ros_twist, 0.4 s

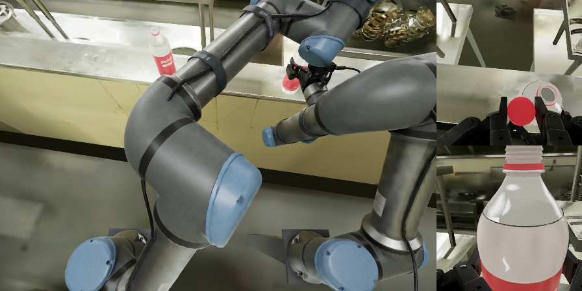R 701 -326 169, 99 4 -13, 5 -100 0, 78. L 670 -285 298, 58 -2 -81, -3 -100 0, 31. Camera 76 2 751, 40 0 -92, 1 -100 0

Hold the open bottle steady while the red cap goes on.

right_twist: {linear: {x: 0.000, y: 0.000, z: 0.000}, angular: {x: 0.00, y: 0.00, z: 0.00}}
right_gripper: {position: 0.038}
left_twist: {linear: {x: 0.046, y: -0.079, z: -0.009}, angular: {x: 0.00, y: 0.00, z: 0.00}}
left_gripper: {position: 0.000}
